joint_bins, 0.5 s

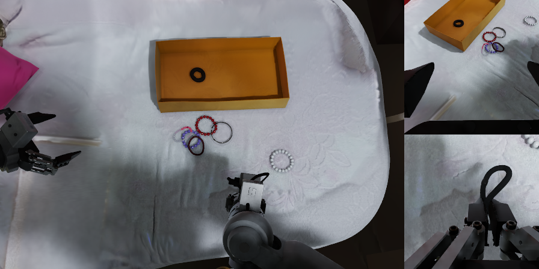R joints -61 70 -23 107 70 -22 78, 337 -66 54, 46 -11 -88, -21 -98 1, 7. L joints 0 5 55 -106 -60 3 39, 422 313 317, 45 -65 -61, -82 -57 -1, 98. Camera 125 54 1104, 34 -2 -94, -5 -100 0

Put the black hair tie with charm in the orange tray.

126 131 134 144 132 117 143 0 128 128 128 128 128 128 128 255
